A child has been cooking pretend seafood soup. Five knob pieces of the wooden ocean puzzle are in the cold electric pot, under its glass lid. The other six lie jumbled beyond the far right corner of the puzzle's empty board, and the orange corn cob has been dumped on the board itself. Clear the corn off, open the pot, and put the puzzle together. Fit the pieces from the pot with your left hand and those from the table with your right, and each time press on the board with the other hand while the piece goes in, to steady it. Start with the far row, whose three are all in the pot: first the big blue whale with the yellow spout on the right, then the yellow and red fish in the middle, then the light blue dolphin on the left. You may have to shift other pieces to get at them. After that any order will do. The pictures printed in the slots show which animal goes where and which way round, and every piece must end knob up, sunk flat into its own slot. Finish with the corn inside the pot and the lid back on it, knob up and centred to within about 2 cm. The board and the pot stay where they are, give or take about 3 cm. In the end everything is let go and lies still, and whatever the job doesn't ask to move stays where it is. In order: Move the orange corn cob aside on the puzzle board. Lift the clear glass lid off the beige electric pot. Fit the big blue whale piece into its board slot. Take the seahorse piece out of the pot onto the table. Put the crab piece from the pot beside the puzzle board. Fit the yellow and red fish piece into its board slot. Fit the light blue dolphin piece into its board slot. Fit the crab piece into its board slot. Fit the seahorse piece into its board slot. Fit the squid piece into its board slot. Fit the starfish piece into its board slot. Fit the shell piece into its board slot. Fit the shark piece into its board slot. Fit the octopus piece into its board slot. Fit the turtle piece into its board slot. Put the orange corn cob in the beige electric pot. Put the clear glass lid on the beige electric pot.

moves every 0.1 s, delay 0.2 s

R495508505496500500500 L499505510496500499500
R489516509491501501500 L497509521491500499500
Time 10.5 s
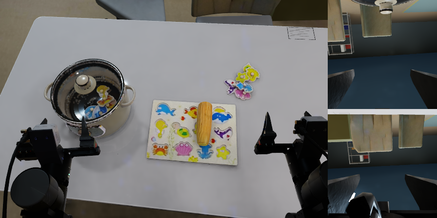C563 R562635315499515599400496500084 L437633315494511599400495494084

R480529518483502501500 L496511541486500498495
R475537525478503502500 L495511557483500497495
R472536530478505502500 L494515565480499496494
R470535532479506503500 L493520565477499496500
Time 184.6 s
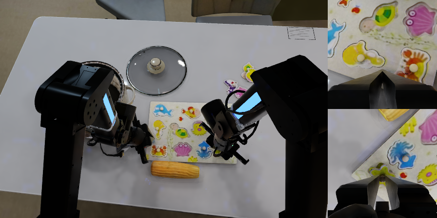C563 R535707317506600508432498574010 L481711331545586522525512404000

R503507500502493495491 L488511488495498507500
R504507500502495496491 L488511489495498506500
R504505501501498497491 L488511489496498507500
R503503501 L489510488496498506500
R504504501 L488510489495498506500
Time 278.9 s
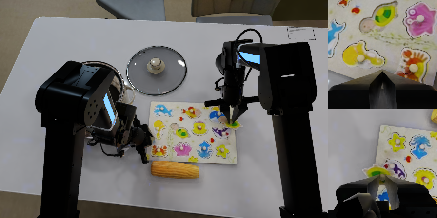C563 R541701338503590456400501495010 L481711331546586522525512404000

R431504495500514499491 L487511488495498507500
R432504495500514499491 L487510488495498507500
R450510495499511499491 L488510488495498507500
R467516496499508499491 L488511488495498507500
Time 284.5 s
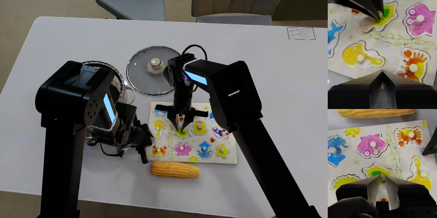C563 R502710336491589456402500520010 L481711331546586522525512404000

R500507505503499499491 L488511488495498507500
R500507505503499499491 L488511488495498507500
R500507505504499499491 L488511488495498507500
R500507505504499499491 L488511488495498507500
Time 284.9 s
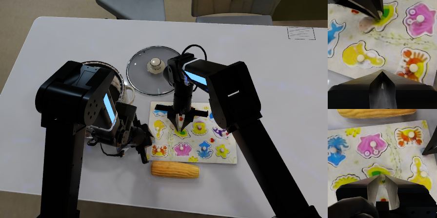C563 R502710336491589456402500520010 L481711331546586522525512404000

R500507505504499499491 L488511488495498507500
R500507505503499499491 L487511488495498507500
R500507505503499499491 L487511488495498507500
R503506503502498499491 L488510488495498507500
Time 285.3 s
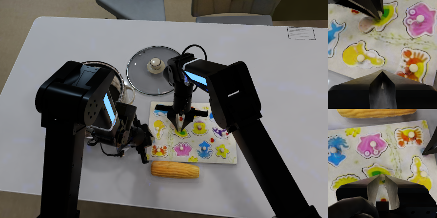C563 R503710336491589456402500520010 L481711331546586522525512404000

R506505502501498498491 L488511488495498507500
R508505501501498498491 L488511488495498507500
R510506500501499497491 L488511488495498507500
R510506500501499497491 L488510488495498507500
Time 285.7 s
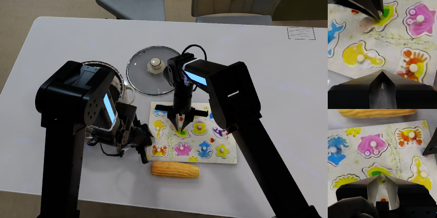C563 R503710336491589456402499519010 L481711331546586522525512404000

R510506500501499496491 L487511488495498507500
R511506500501498496491 L487511488495498507500
R511506500501498496491 L488511488495498507500
R512506499501498496491 L488511488495498507500
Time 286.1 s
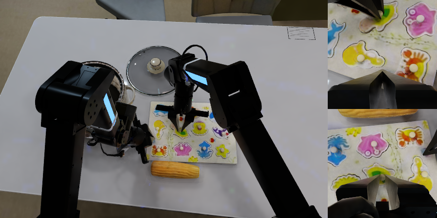C563 R503710336490589456402499519010 L481711331546586522525512404000

R513506499501499496491 L488511488495498507500
R513506499500499496491 L488511488495498507500
R513506499500498496491 L488511488495498507500
R513506499500498495491 L487511488495498507500
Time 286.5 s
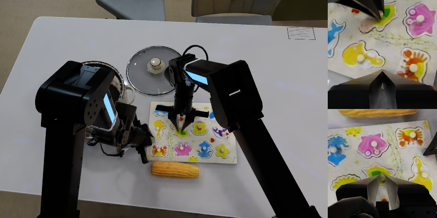C563 R503710336490590457402498519010 L481711331546586522525512404000

R514506499500498495491 L487511488495498507500
R510506500501499496491 L488511488495498507500
R507506502501499497491 L488511488495498507500
R505506503501499497491 L488510488495498507500
R503506503501499497491 L488510488495498507500
R501506505502499498491 L488511488495498507500
R499506506503499499491 L488511488495498507500
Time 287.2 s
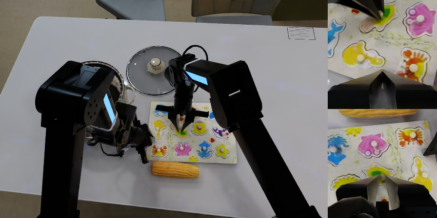C563 R503711336490589456402499519010 L481711331546586522525512404000

R499506506503499499491 L487511488495498507500
R499506506504499500491 L487511488495498507500
R499506506504499500491 L488510488495498507500
R499506506504499500491 L488510488495498507500
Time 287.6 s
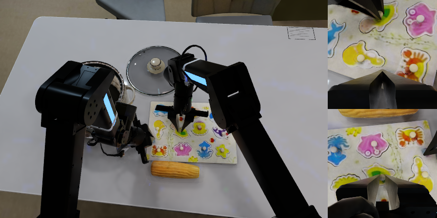C563 R503711336491589455402500519010 L481711331546586522525512404000

R499506506503499500491 L488511488495498507500
R499505506503499500491 L488511488495498507500
R499505505504499500491 L488510488495498507500
R499506505504499500491 L487511488495498507500
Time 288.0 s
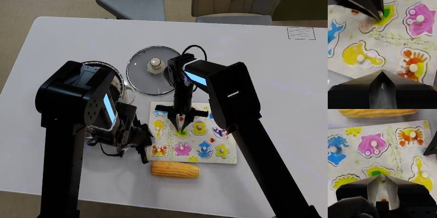C563 R503711336491589455402500519010 L481711331546586522525512404000

R499506505503499500491 L487511488495498507500
R499505506503499500491 L488511488495498507500
R499505505503499500491 L488511488495498507500
R499505505503499500491 L488511488495498507500
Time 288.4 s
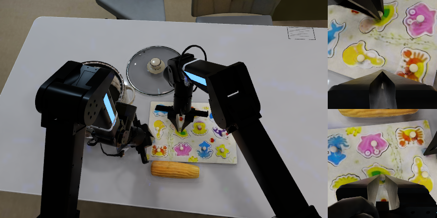C563 R503711336491589456402500519010 L481711331546586522525512404000

R499506505503499500491 L488511488495498507500
R500503503502500500514 L494505494498499504500
R501501501501500500508 L501499501500501500500
R501500501501500500511 L500492500
R503499500501500499505 L500486499
